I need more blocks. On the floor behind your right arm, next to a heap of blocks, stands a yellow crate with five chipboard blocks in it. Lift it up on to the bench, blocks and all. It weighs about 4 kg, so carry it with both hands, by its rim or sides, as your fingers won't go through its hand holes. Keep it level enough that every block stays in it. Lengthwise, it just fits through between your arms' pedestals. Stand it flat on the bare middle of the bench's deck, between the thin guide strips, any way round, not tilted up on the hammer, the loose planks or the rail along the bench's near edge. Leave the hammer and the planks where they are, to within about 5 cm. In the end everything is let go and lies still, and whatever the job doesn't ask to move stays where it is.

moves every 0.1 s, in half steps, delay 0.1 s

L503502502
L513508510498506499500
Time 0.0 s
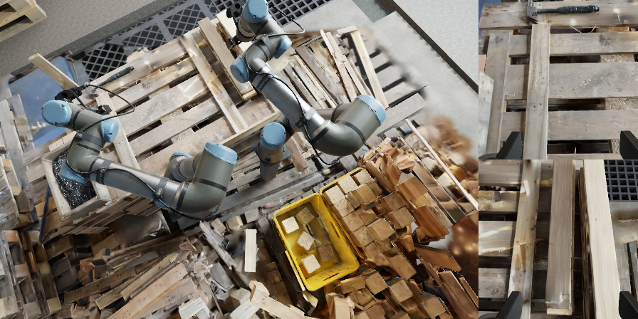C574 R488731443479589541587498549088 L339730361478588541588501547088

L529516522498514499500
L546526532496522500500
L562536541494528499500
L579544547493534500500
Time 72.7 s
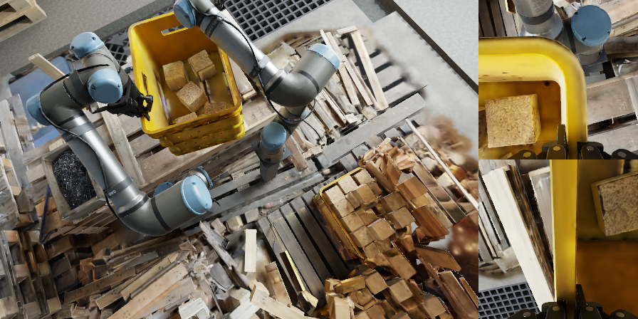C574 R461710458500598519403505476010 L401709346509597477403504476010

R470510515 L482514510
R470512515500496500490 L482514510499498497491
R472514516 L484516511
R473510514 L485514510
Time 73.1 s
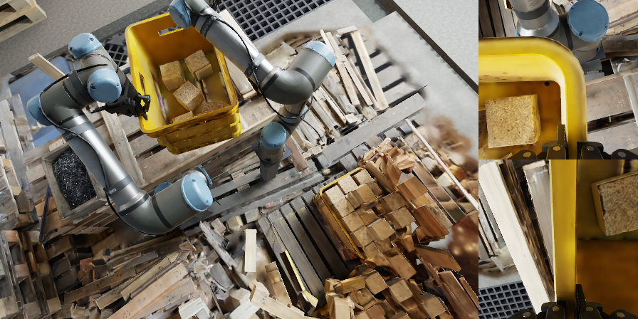C574 R456712460500598519403505475010 L397712347510597477403504475010

R473510514 L485514510500498500491
R471510513502498501490 L483514509
R471512513 L483516509500496500491
R471512513502496501490 L483516509
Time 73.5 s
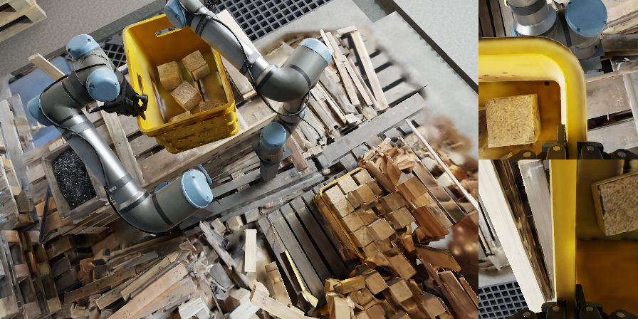C574 R450715463499598519404504474010 L394715349510597477404504474010

R471514513 L484516507
R470514515 L483516509498498499491
R471514513500498500490 L484516507
R473512514 L485516510500496500491
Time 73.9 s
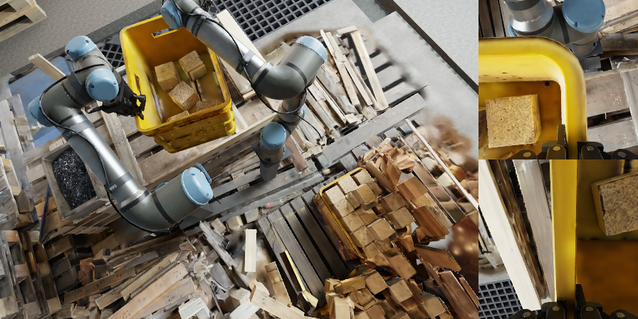C574 R446718465499598519404505472010 L391717351510597477404504472010

R472512512500496500490 L486516508
R471512513 L484516507
R470512512 L485516505499498497491
R470512512501498503490 L485516505
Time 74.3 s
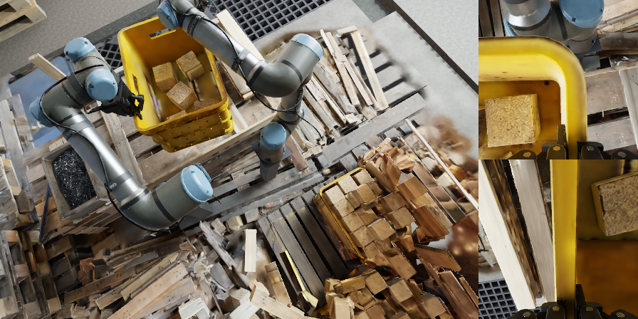C574 R441721468499598519404505471010 L388720352510597478404504471010

R471512513502496501490 L487516506499496497491
R471512513 L487516506
R472514512 L484516507
R472510512502498501490 L484516507500498500491
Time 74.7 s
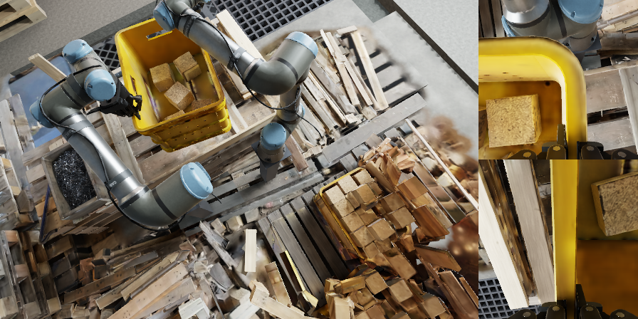C574 R436723470499598519405505469010 L385723353511597478405504469010

R472512512 L485516505
R471512513500496500490 L487516506500496500491
R470514512 L487516506
R470512512500496500490 L487518506498496499491
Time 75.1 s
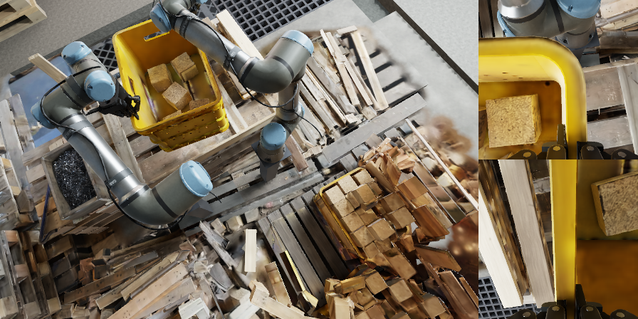C574 R431726472498598518406504468010 L382725355511597478405504468010

R471514511 L485518505
R471512511502496501490 L485518505500496500491
R471514511 L485516505
R472512512 L488516505
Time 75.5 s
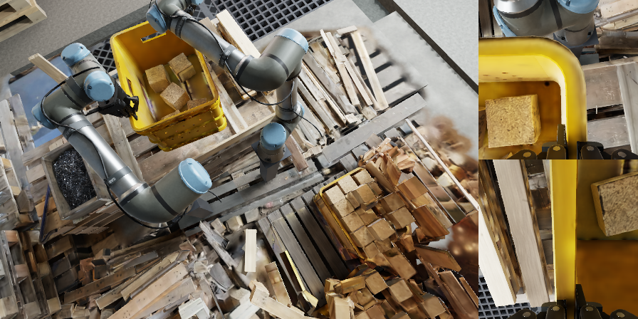C574 R426729473498598519406504466010 L379729356511597478406503466010

R472514512500496500490 L488516505499498497491
R472512512 L488518505499496497491
R471514511 L488518505
R471512511502498501490 L487518506
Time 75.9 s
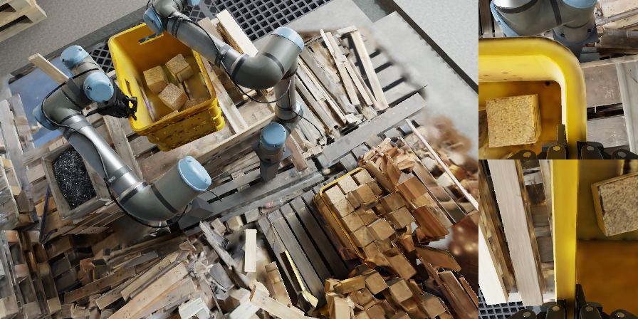C574 R422732475498598518407504464010 L377731357512597478407504465010

R471514511 L485518505500498500491
R471514511502496501490 L485518505500496500491
R471514511 L488518505
R472512512502496501490 L488516505
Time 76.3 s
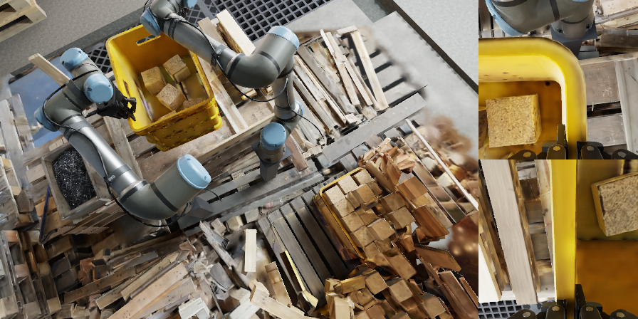C574 R417735477497598518407504463010 L374735358512597479407504463010

R472512512 L488516505500498500491
R471514511502496501490 L488518505498496499491
R471514511 L488520505
R471514511500496500490 L488520505499496497491
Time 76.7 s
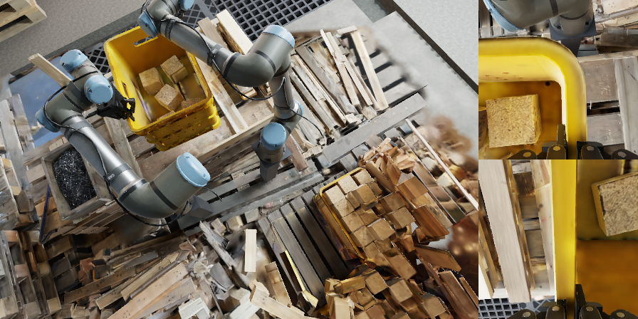C574 R412738479497598519408504461010 L371738359513597478408503461010

R471514511 L486518504
R471514511500496500490 L488518505501496498491
R472514509 L488518505
R473512510502496501490 L488518505
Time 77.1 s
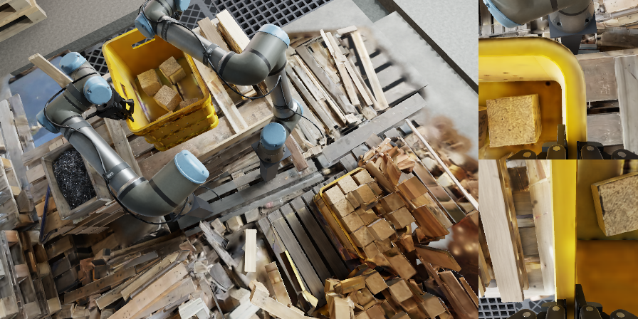C574 R408741480497598518409504460010 L369740359514597479409504460010

R473514510 L488518505500498500491
R471516511502496501490 L488520505500496500491
R472516509 L489520503
R472516509500496500490 L489520503
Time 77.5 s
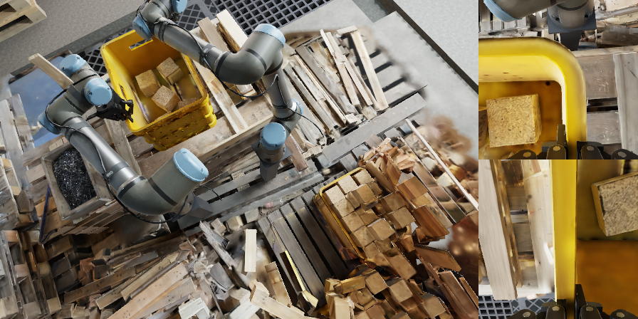C574 R404744482496598518409504458010 L366744360513597480409504458010

R472516509 L488520505498498499491
R471516511502496501490 L488520505498496499491
R472516509 L488520505
R473514510502496501490 L489518503
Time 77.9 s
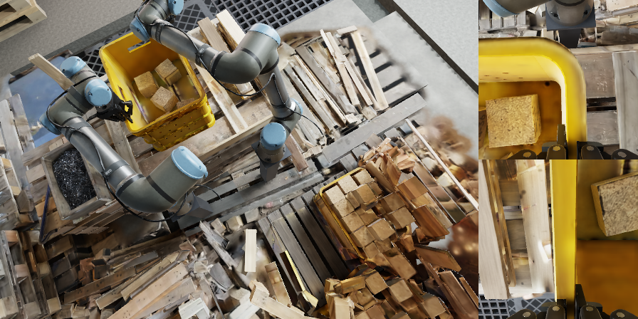C574 R398748483495598518410504456010 L364748361514597479410503456010

R474516508 L489520503501498498491
R472516509 L489520503
R472516509502496501490 L488522505501496498491
R473518510 L490522506
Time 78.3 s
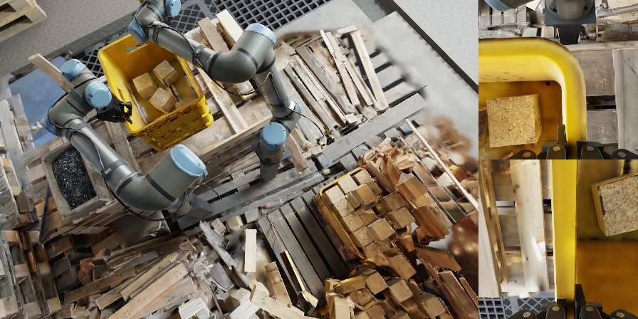C574 R394751484495598518411504455010 L362751362514597480411504455010

R473516510 L491522504498496499491
R474516508500498500490 L491520504
R474514508 L491518504500496500491
R478512506500496500490 L492516502
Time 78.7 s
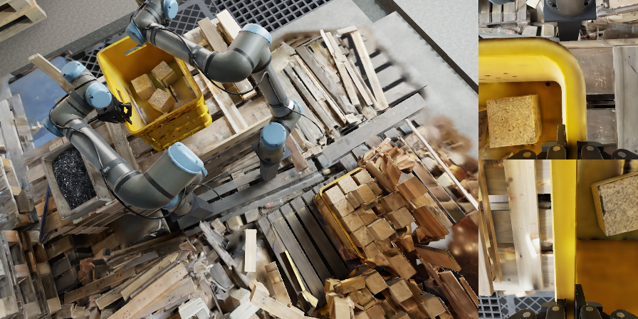C574 R390755486495598518412504453010 L359755363515597480412504453010

R480510507 L494514503
R488510505 L497514501
R492512505 L497518501
R496514502 L500518500
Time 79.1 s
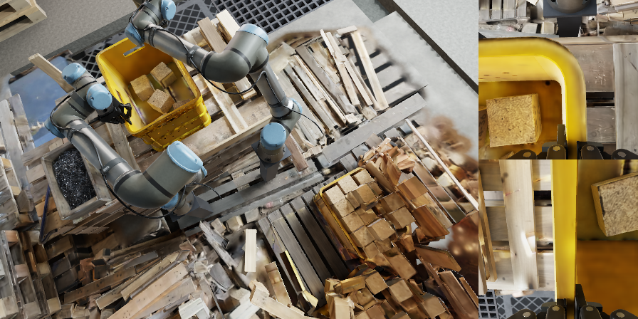C574 R387758487495598517412504452010 L358757363515597481412504453010

R496512502 L500516500
R496514502 L500514500
R497512501 L500514500
R496510502 L500512500
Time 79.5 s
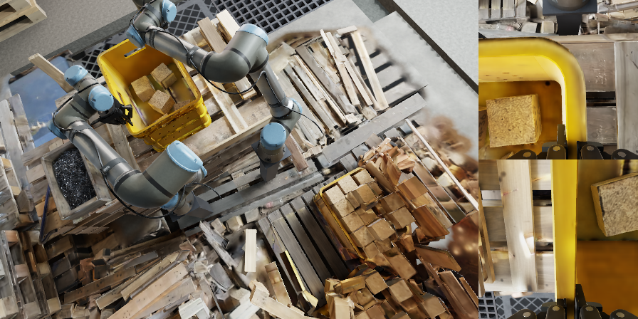C574 R387760487495598518412504452010 L358760364515597481412504453010

R499508502 L501510498
R496506502 L500510500
R499508502 L501510498
R498506503 L500508500
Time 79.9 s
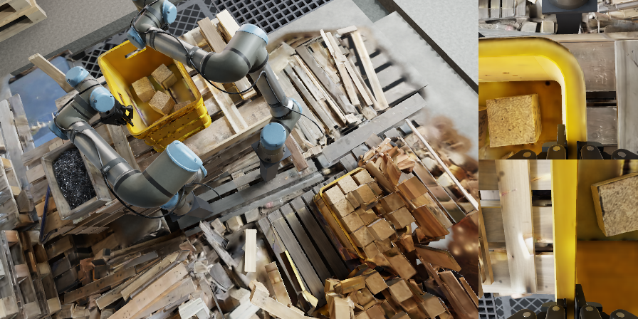C574 R387762487495598518412504452010 L357762364515597481412504453010

R499506502 L503506499
R498502503 L502506501
R499504502 L503508499
R499504502 L500506500
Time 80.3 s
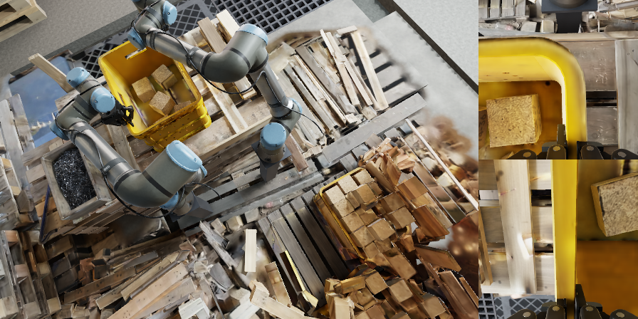C574 R387763487495598517412504452010 L357763364515597481412504453010

R499506502 L501506498
R499504502 L500506500
R499504502 L503506499
R499504502 L503506499
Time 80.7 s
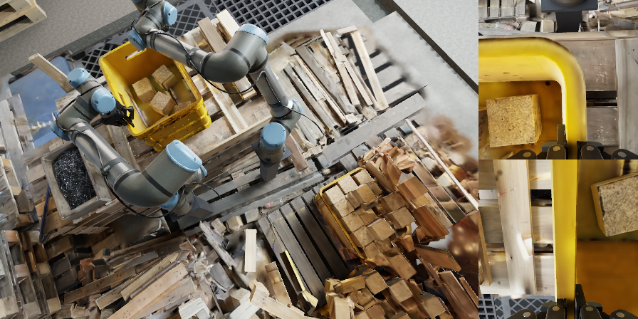C574 R387764487495598517412504452010 L357764364515597480412504453010

R498504503 L502506501
R498504503 L502506501
R498504503 L502506501
L503504499
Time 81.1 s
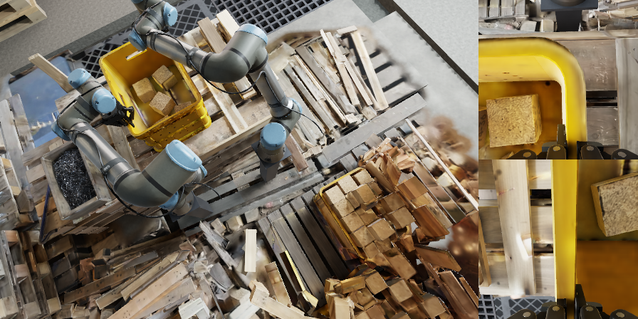C574 R386765487495598518412504452010 L357765364515597481412504453010

hold
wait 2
R499508502 L503510499
R500516500 L501520498
R500520500 L501524498
